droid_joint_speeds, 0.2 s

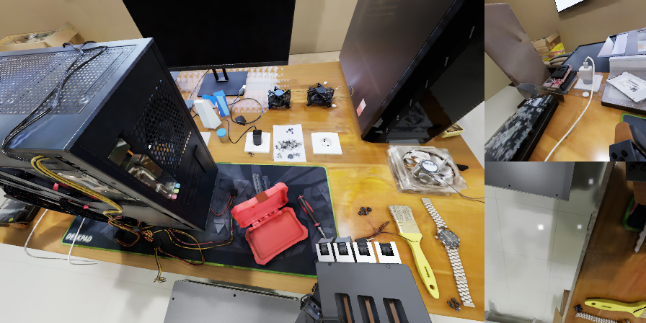R joints 97 -90 13 92 -79 -98 -114, 300 -273 30, 7 -22 -97, -85 50 -17, 25, tips -97 -80 143, -88 -104 145, -63 -119 143, -37 -90 41, -19 -109 34. L joints -62 -59 -140 114 -111 -59 -65, 510 471 113, 53 48 -70, 82 -51 27, 97, tips -95 63 157, -137 165 150, -113 186 147, -37 90 43, -19 109 34. Camera 283 -124 499, 51 17 -84, 12 -98 -12

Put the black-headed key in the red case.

[0.01, -0.10, 0.01, -0.13, -0.10, -0.16, 0.15, 0.65, 0.003, 0.028, 0.028, -0.085, -0.116, 0.040, -0.089, -0.130, 0.041, 0.000, 0.000, 0.000, 0.000, 0.000, 0.000, 0.00, 0.00, 0.00, 0.00, 0.00, 0.00, 0.00, 0.36, 0.000, 0.000, 0.000, 0.000, 0.000, 0.000, 0.000, 0.000, 0.000, 0.000, 0.000, 0.000, 0.000, 0.000, 0.000]
